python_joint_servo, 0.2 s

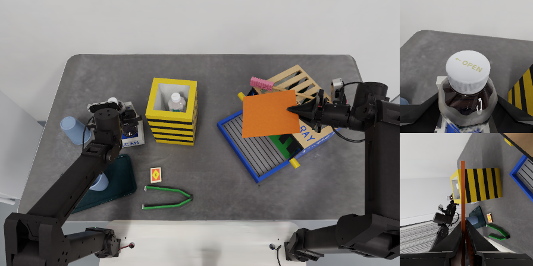R joints -15 89 92 -70 -67 22, 349 -238 321, 39 84 -38, -17 -34 -93, 4. L joints -7 79 48 3 -16 -9, 422 295 174, 84 16 -51, 20 -98 1, 57. Camera 2 8 893, 43 1 -90, 2 -100 0
right.servo_j([-0.264, 1.548, 1.598, -1.230, -1.164, 0.381])
right.gripper.move(0.004)
left.servo_j([-0.131, 1.387, 0.829, 0.049, -0.271, -0.159])
left.gripper.move(0.057)

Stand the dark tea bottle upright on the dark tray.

right.gripper.move(0.000)
left.servo_j([-0.132, 1.325, 0.925, -0.091, -0.275, -0.161])
left.gripper.move(0.017)
